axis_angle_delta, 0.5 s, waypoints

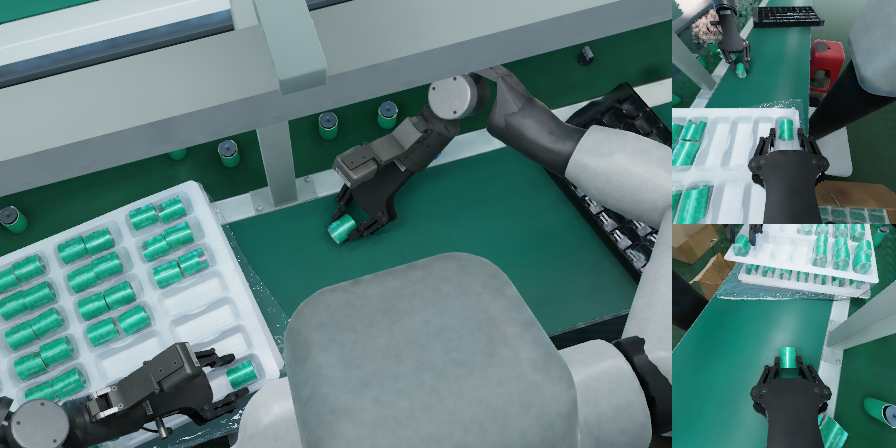R 350 -56 -19, -25 66 -71, 94 35 0, 30. L 171 158 31, 11 -81 -58, -99 -14 2, 41. Camera -13 71 1050, 32 -10 -94, -29 -96 0

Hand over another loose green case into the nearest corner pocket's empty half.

right position: -0.9 1.5 4.2; rotation: 0.17 -0.89 0.42 5.8; gripper: 1.7
left position: 1.8 0.3 3.7; rotation: -0.39 0.76 0.51 8.3; gripper: 4.4
